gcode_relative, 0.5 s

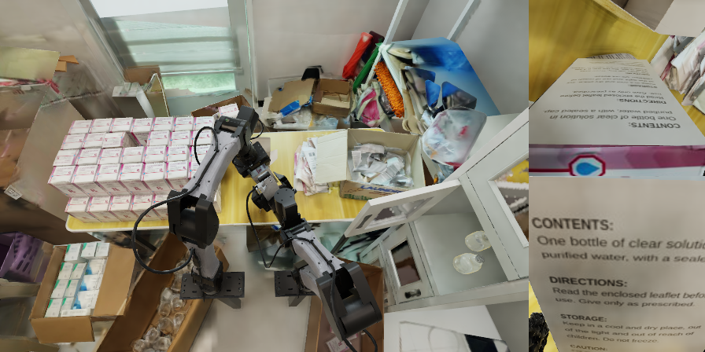R 307 -31 150, 88 37 -30, 45 -84 29, 85. L 328 -11 199, 6 -30 -95, 44 -85 29, 55. Camera -135 -36 960, 50 1 -87, -2 -100 -2

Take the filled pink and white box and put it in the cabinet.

T1 G91 G1 X-0.4 Y0.4 Z-0.3 A0.1 B0.0 C0.1 S63.0
T2 G91 G1 X0.2 Y0.5 Z-0.4 A-0.2 B-0.5 C0.0 S13.3
